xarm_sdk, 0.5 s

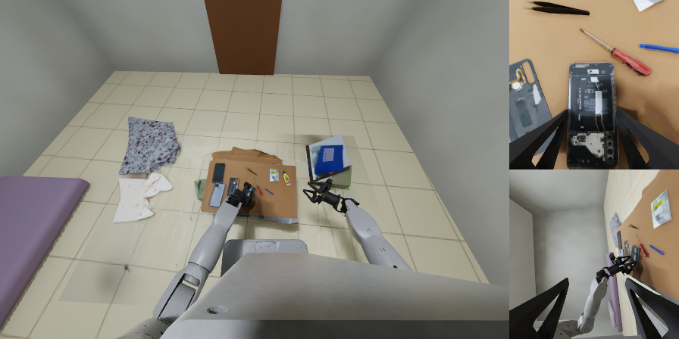R 427 -217 242, 50 86 -5, -11 1 -99, 88. L 450 124 20, 42 -26 -87, -51 -86 0, 74. Base. Camera 160 61 958, 47 0 -89, 0 -100 0
right.set_servo_cartesian([426.9, -217.5, 241.5, -92.7, 5.5, -30.5])
right.set_gripper_position(830)
left.set_servo_cartesian([450.0, 124.4, 20.4, 179.8, -29.7, -30.6])
left.set_gripper_position(698)
base.move(0.0, 0.0, 0.0)

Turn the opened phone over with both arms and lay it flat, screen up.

right.set_servo_cartesian([410.1, -167.2, 216.5, -75.6, 15.0, -30.2])
right.set_gripper_position(849)
left.set_servo_cartesian([446.6, 118.8, 113.4, 172.1, -29.7, -19.7])
left.set_gripper_position(317)
base.move(-0.1, -0.2, 0.0)
